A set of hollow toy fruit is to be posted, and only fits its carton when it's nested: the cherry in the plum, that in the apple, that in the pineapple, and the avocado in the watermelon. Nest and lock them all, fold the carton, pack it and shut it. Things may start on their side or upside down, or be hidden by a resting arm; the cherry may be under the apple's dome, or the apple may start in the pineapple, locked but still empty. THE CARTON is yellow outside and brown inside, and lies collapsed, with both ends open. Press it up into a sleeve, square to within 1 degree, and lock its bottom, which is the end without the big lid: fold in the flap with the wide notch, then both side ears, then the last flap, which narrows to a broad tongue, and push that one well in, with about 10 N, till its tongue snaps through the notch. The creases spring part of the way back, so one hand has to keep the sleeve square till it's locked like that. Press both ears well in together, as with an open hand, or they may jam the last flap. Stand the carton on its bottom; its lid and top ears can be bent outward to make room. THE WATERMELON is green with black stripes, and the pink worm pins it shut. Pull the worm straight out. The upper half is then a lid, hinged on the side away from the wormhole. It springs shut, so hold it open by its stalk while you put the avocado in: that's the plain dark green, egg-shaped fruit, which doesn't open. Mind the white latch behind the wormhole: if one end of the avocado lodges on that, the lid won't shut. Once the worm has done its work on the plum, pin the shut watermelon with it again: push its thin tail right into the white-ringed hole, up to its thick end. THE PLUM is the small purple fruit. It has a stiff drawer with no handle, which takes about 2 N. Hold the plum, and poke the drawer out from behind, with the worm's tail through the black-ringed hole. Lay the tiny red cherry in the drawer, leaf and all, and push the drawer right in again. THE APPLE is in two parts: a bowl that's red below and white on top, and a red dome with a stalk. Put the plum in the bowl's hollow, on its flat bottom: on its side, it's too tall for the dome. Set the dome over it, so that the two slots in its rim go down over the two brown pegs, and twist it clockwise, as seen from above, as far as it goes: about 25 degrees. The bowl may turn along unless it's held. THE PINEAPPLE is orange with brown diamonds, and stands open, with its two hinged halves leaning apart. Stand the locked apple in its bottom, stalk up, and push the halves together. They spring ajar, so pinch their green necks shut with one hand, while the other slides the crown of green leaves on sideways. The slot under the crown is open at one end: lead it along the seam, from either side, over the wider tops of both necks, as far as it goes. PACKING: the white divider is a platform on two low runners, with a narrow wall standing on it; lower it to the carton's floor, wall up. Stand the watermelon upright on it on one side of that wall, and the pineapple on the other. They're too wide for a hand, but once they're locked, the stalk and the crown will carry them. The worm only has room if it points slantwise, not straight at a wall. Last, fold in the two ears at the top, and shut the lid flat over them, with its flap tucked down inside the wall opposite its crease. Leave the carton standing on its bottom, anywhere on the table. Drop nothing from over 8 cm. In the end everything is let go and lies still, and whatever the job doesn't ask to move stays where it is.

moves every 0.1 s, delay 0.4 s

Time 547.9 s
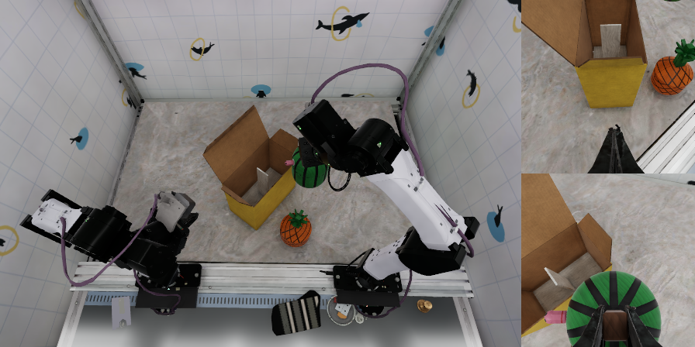C559 R530642357489575566598498520015 L460661319554558561575499434000

R497501501
R498502501
R499503500
R499503500
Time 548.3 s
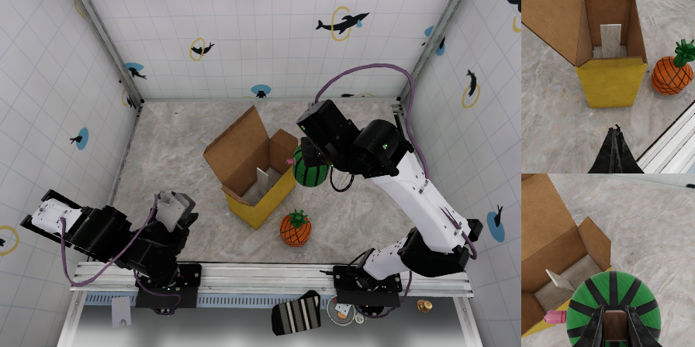C559 R531641356487573567598499520015 L460661319554558561575499434000

R499503500
R499503500
R500503500
R490503507
R480502515500499501490
R472503522
R467502527500498501490
R467500527
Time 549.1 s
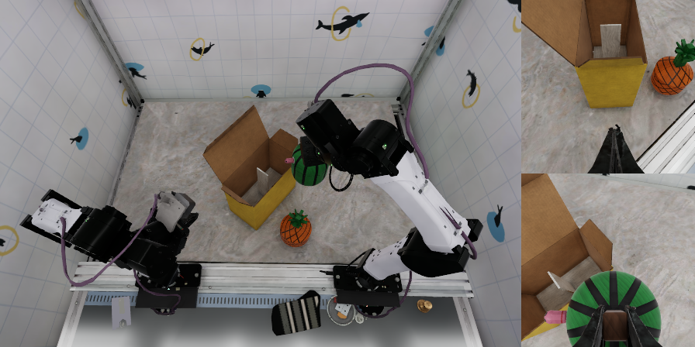C559 R530641357487573567598499520015 L460661319554558561575499434000

R468498526500498502490
R469499524500498503490
R470500524499498502490
R469499526500498504490
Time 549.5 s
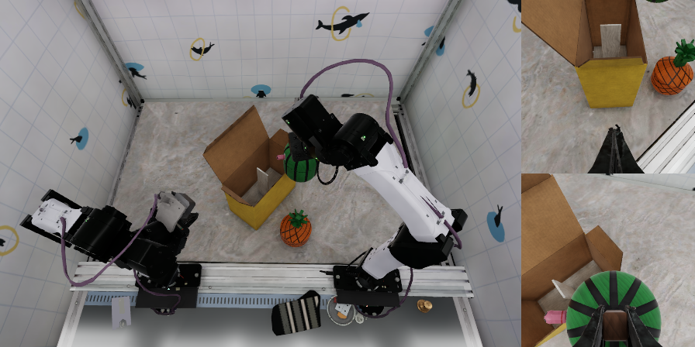C559 R524643362488574566598498521015 L460661319554558561575499434000

R467497529502499505490
R476504522501499504490
R483510517
R490516511499499501490
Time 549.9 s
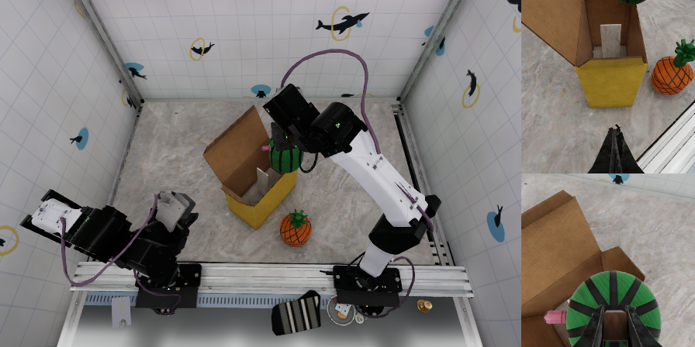C559 R515643369486573567598499522015 L460661319554558561575499434000

R493520509
R493517508
R493511508501500503490
R493506508503500506490
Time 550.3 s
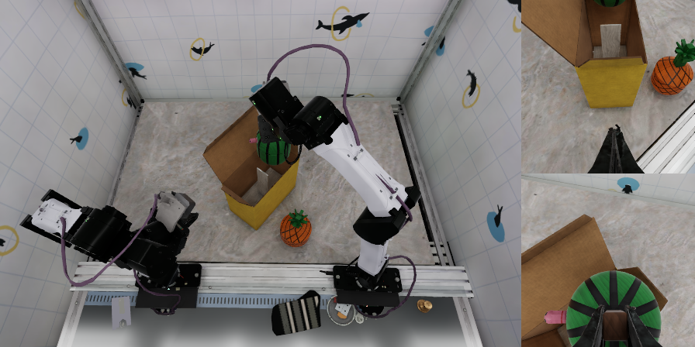C559 R507645376484572568597501523015 L460661319554558561575499434000

R493504508504500508490
R496512506504500507490
R498519504503500507490
R498524504503500506490
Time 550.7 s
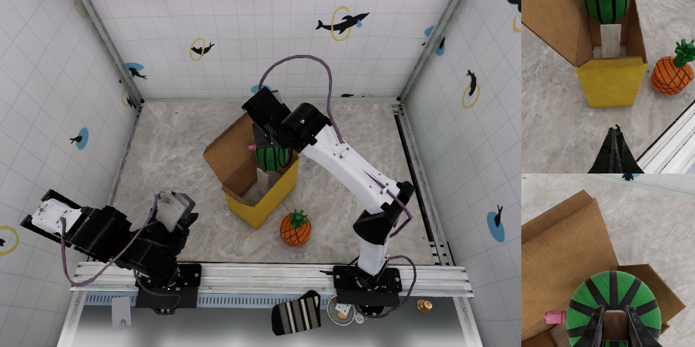C559 R504655378487574565597497523015 L460661319554558561575499434000

R497525505503500506490
R497524505503500507490
R497523505503500507490
R499521503503500506490
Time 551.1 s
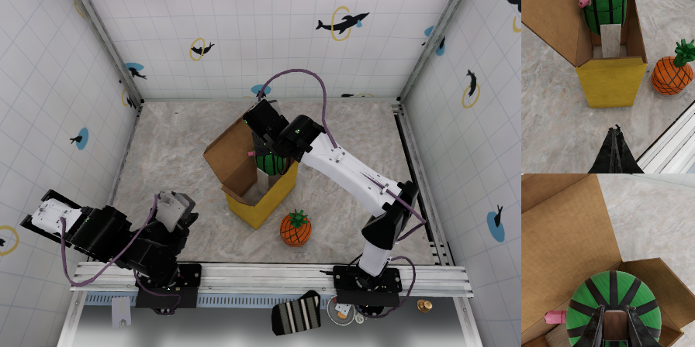C559 R504665378487574565597497523015 L460661319554558561575499434000

R500518502502500505490
R500512502502500505490
R500506502502500505490
R499503503502500505490
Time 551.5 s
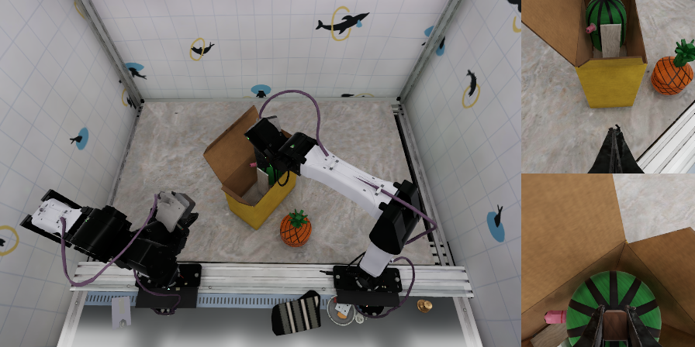C559 R504679378488575565597496523015 L460661319554558561575499434000

R499497503502500505490
R499498503502500505490
R499499502501500504490
R500499502501500504490
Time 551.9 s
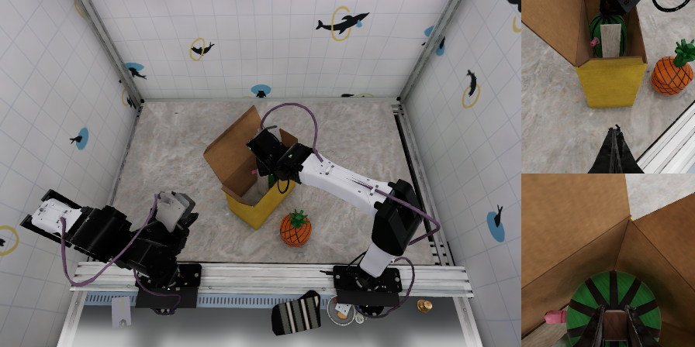C559 R505688377488576564597496523015 L460661319554558561575499434000

R501499501500500503490
R501499501
R502502500
R503505499499500501490
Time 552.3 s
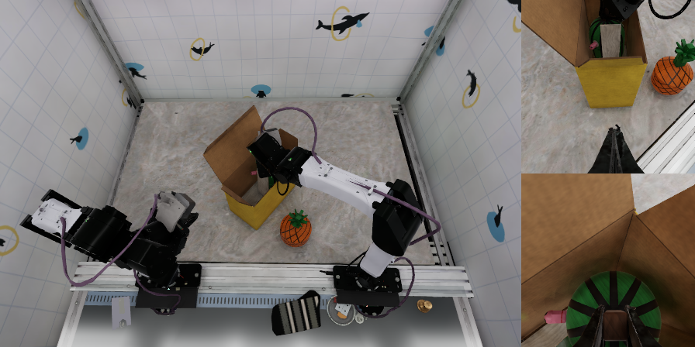C559 R505690378487575565597497523015 L460661319554558561575499434000

R503505499
R502504499
R501503499
R501503500
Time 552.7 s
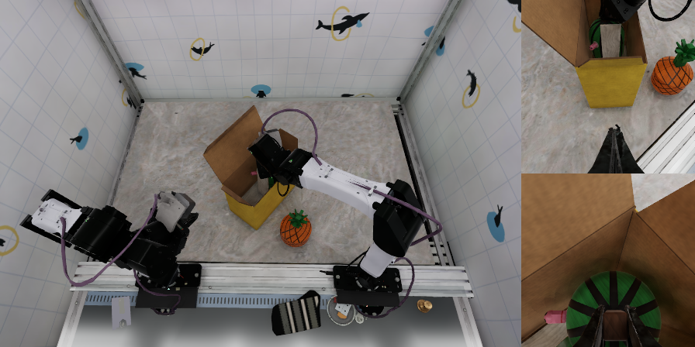C559 R505691378486574566597498523015 L460661319554558561575499434000

R501503499
R501503499
R501503499
R501503499
R501503499
R500503499
R500503499
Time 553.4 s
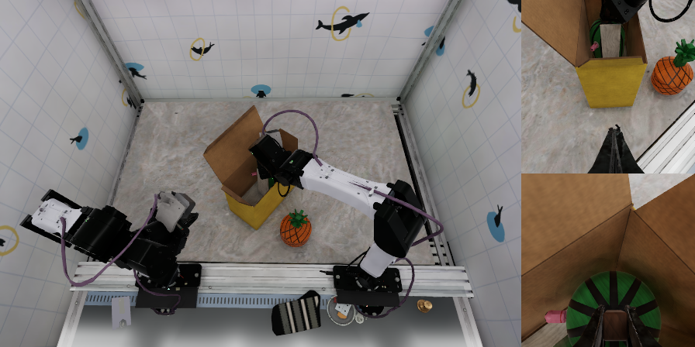C559 R505691378486574566597498523015 L460661319554558561575499434000

R500503499
R500503499
R500503499
R500503499499500500514
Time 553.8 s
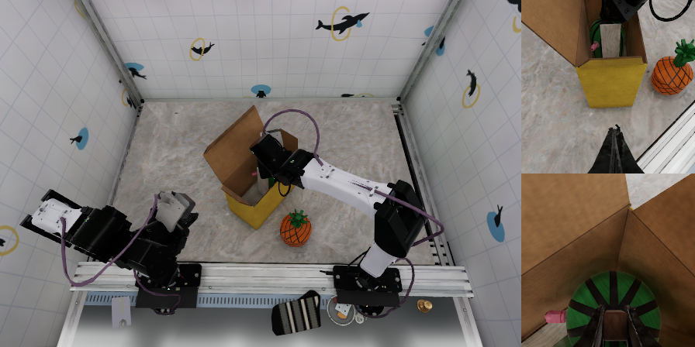C559 R505691378486574566597498523015 L460661319554558561575499434000

R500503499
R500502499
R502502498499500498489
R503503498499500498488
R503503498499500498493
R503503498
R502502498
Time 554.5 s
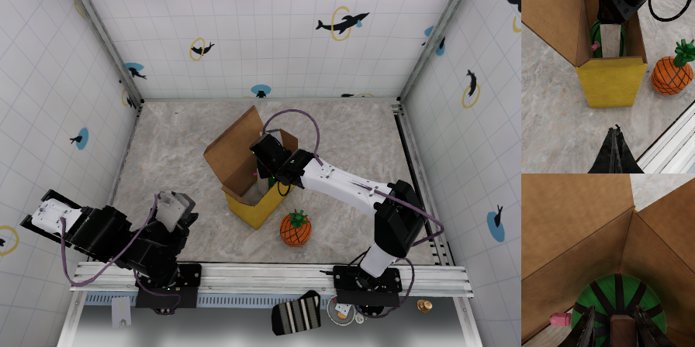C559 R505691378484574566597500523025 L460661319554558561575499434000

R502502498
R502503498499500498516
R502502498499500498516
R501502499499500499508
R502502498
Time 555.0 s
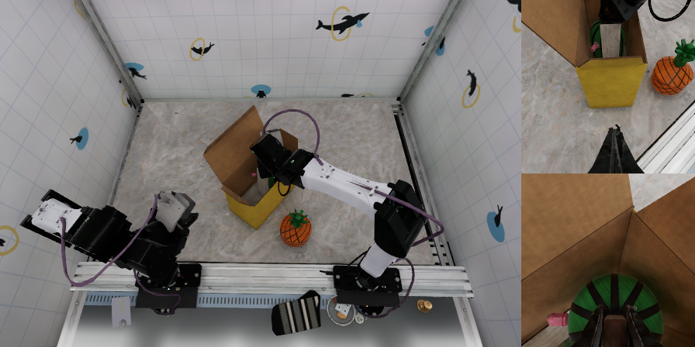C559 R505691378484574566597500523016 L460661319554558561575499434000

R502502498
R502502498
R506506495497501496500
R510509493495501494500
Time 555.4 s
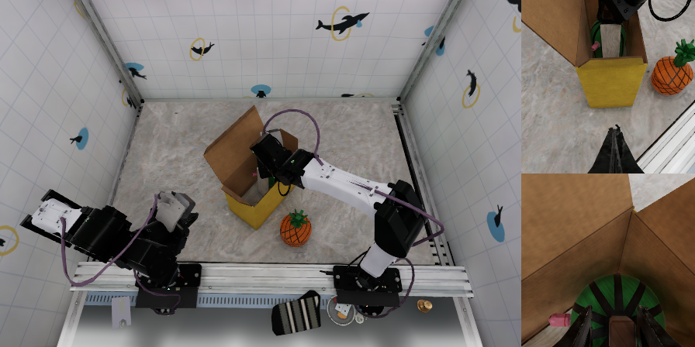C559 R505691378484574566597500523031 L460661319554558561575499434000

R510497492496501495500
R510485490496501495500
R508474489497501496500
R507465490
R498456493502498502500
R491451494503495504500
R495452493505494506500
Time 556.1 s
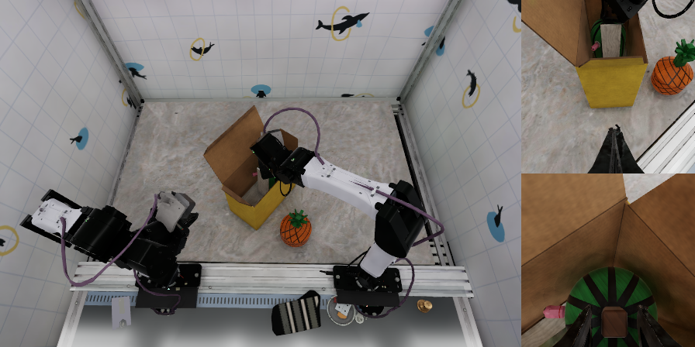C559 R507691376488577563597496523031 L460661319554558561575499434000

R501454491505493507500
R508465484504486506500
R509470482503480505500
R509478479502475504500
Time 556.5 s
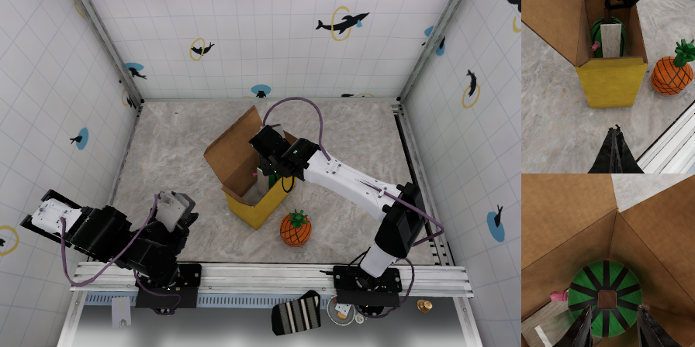C559 R508681374489578561597495524031 L460661319554558561575499434000

R509484480501472502500
R507487479501471502500
R505487477501469502500
R505489475501469503500
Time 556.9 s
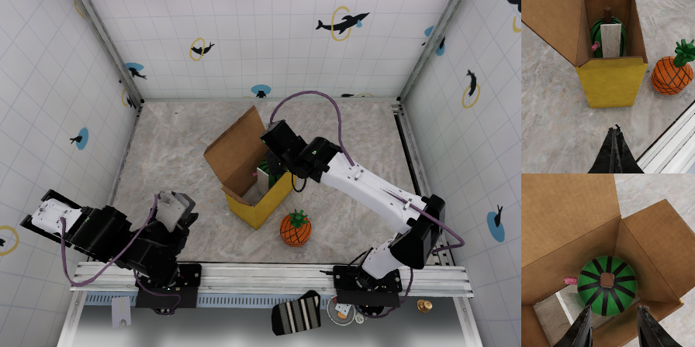C559 R511672368478577561593498536031 L460661319554558561575499434000

R505490474501468503500
R506496468501472503500
R507501462501476502500
R505503464501481502500
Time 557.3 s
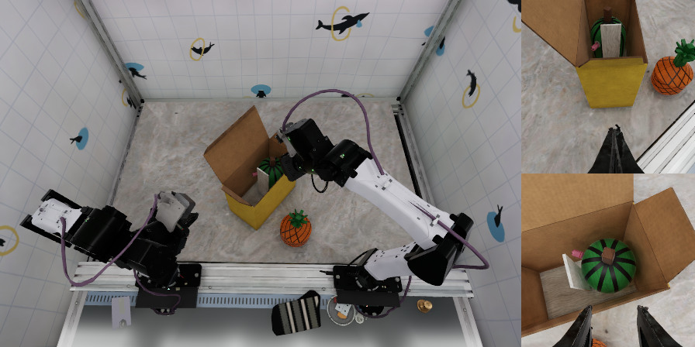C559 R517669362464577552582499557031 L460661319554558561575499434000

R505505465501486503500
R505509465502489503500
R507514462501490503500
R502507473502492503500
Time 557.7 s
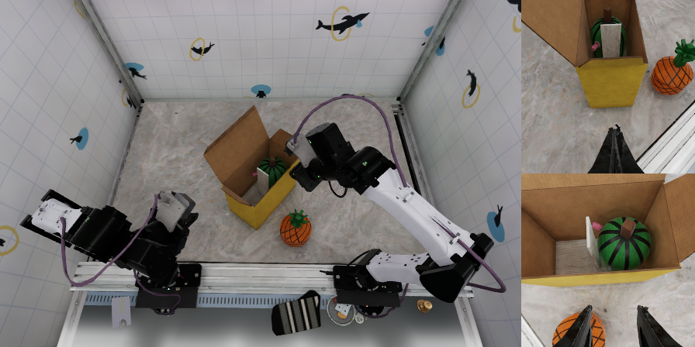C559 R521669354455578543569500573031 L460661319554558561575499434000

R502506476502493504500
R501507477501494503500
R502510475501494503500
R502505478502495503500
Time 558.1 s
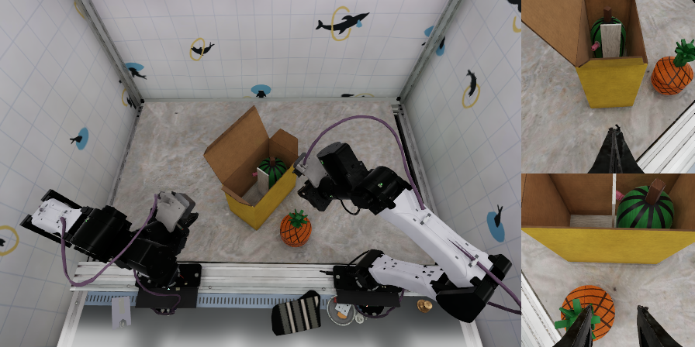C559 R526674342452579537561500579031 L460661319554558561575499434000

R500502487502497503500
R499502491501498503500
R499502493501499503500
R499502492501499503500
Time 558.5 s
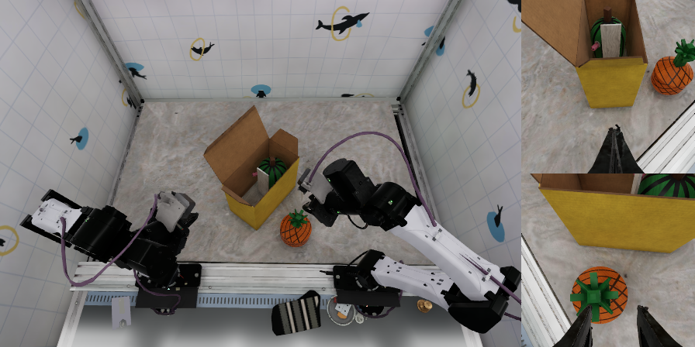C559 R529678332449579534555500583031 L460661319554558561575499434000

R499500493502499503500
R499500495502500503500
R499500496502500503500
R499500496501501503500
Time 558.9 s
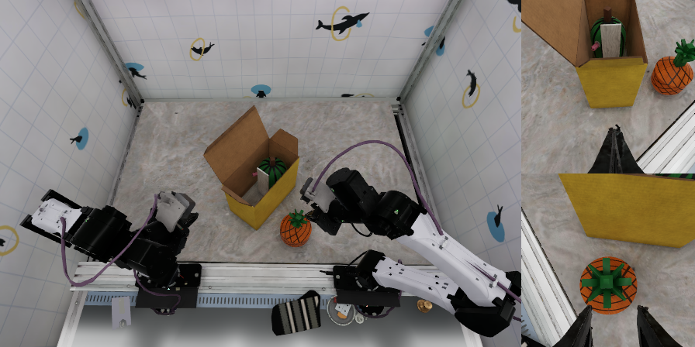C559 R531680328448580531552501585031 L460661319554558561575499434000

R499500497502501503500
R497499499502501503500
R497498501502501503500
R496496503502501503500
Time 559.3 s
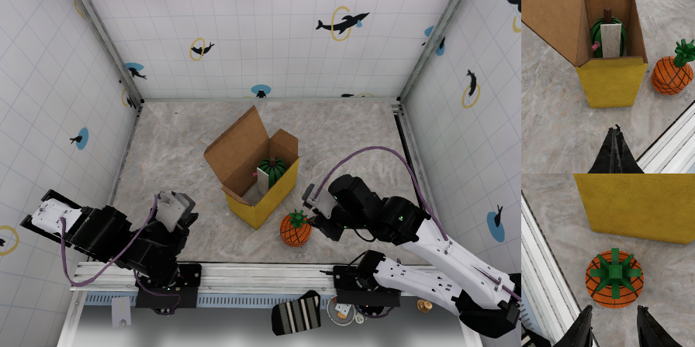C559 R532682325447580530551501586031 L460661319554558561575499434000

R496496504502501503500
R496496504502501503500
R495496504502501503500
R495496504502501503500
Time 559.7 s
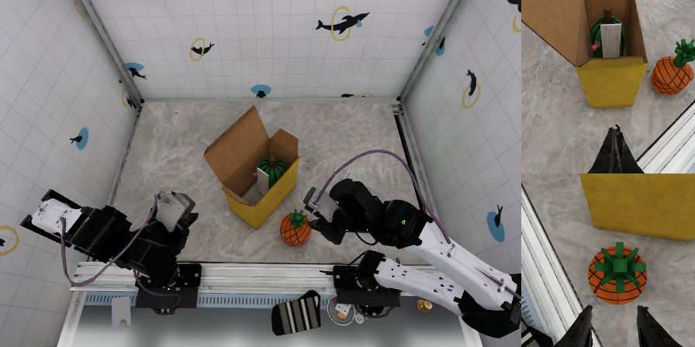C559 R532682323447580530550501586031 L460661319554558561575499434000

R495495504502501503500
R495495503502500503500
R496495503
R497497502
R498498501
hold
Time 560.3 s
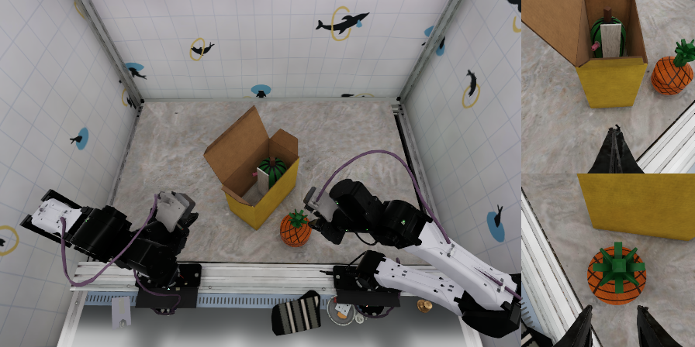C559 R532682323447579531551501586031 L460661319554558561575499434000

hold
hold
hold
R495502503501500501500
